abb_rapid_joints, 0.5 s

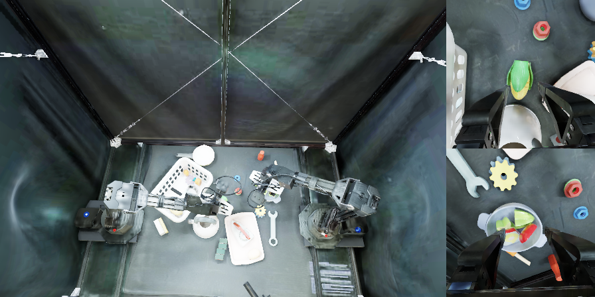R joints -30 -3 30 3 63 -90, 146 -196 104, -3 1 -100, 50 86 0, 60. L joints 1 20 9 30 50 -83, 84 4 72, 38 -23 -89, -42 -91 6, 43. Camera -228 1 1248, 45 0 -89, 2 -100 1
T_ROB_R: MoveAbsJ [-29.8,-3.1,29.6,2.6,62.9,-89.6], vmax, fine, tool0;
T_ROB_R: g_MoveTo 60.1;
T_ROB_L: MoveAbsJ [1.4,20.0,9.1,29.8,50.0,-83.2], vmax, fine, tool0;
T_ROB_L: g_MoveTo 43.4;

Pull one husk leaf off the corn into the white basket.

T_ROB_R: MoveAbsJ [-29.8,-3.2,29.5,2.6,62.9,-89.6], vmax, fine, tool0;
T_ROB_R: g_MoveTo 61.2;
T_ROB_L: MoveAbsJ [2.5,23.7,9.5,31.3,48.4,-84.0], vmax, fine, tool0;
T_ROB_L: g_MoveTo 43.3;
